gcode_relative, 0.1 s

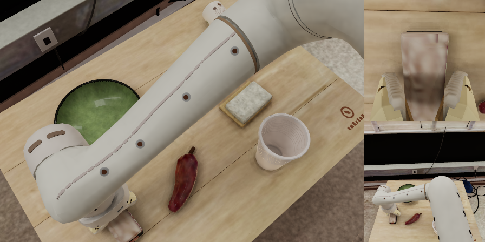R 495 232 34, -1 0 -100, -1 -100 0, 75. Camera 308 216 704, 35 -30 -89, -65 -76 1

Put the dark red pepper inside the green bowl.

G91 G1 X-0.6 Y-5.9 Z13.5 A-0.1 B0.0 C-1.7 S77.6
